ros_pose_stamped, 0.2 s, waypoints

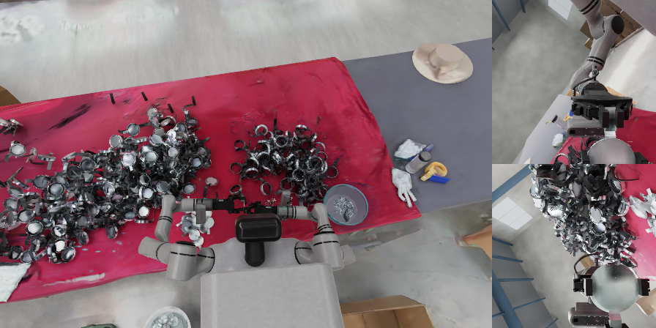R 233 17 241, 9 99 7, -58 11 -81, 11. L 274 33 213, 0 -99 -12, -59 10 -80, 55. Camera -170 31 1421, 47 -2 -88, -6 -100 -1
right_pose: {position: {x: 0.2331, y: 0.0168, z: 0.2410}, orientation: {x: -0.639, y: 0.238, z: 0.194, w: 0.705}}
right_gripper: {position: 0.0111}
left_pose: {position: {x: 0.2735, y: 0.0333, z: 0.2131}, orientation: {x: 0.233, y: -0.713, z: 0.629, w: 0.205}}
left_gripper: {position: 0.0548}

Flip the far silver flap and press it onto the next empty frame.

right_gripper: {position: 0.0000}
left_gripper: {position: 0.0401}
